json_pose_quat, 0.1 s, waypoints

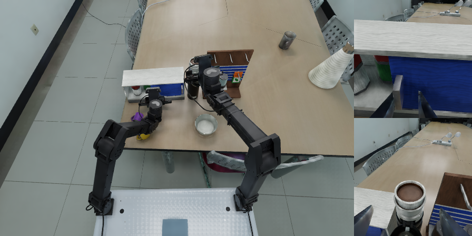R 540 -134 292, 96 17 -22, 17 -98 0, 80. L 548 89 100, 98 8 -18, 7 -100 -1, 28. Camera -88 -31 921, 50 0 -87, -3 -100 -2
{"right": {"position": [0.540, -0.134, 0.292], "rotation": [0.054, -0.778, -0.068, -0.623], "gripper": 0.080}, "left": {"position": [0.548, 0.089, 0.100], "rotation": [0.029, -0.768, -0.024, -0.639], "gripper": 0.028}}

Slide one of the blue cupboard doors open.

{"right": {"rotation": [0.053, -0.776, -0.067, -0.625], "gripper": 0.078}, "left": {"position": [0.543, 0.092, 0.102], "rotation": [0.016, -0.768, -0.014, -0.640], "gripper": 0.027}}
